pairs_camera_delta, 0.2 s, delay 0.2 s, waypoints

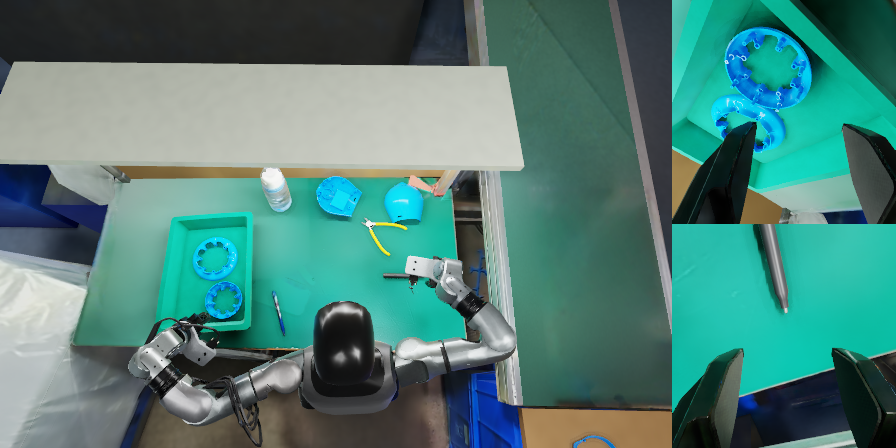R 272 142 1022, -2 18 98, 26 -95 18, 48. L -363 263 945, 3 2 100, -74 68 1, 50. Camera 1143, -1 -34 -94

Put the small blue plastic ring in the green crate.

R: position x=+1 y=+0 z=-1 rotation rx=+0.1 ry=+0.3 rz=+0.3 grip=+2 | L: position x=-2 y=+3 z=-1 rotation rx=-1.1 ry=-0.3 rz=-1.1 grip=+1
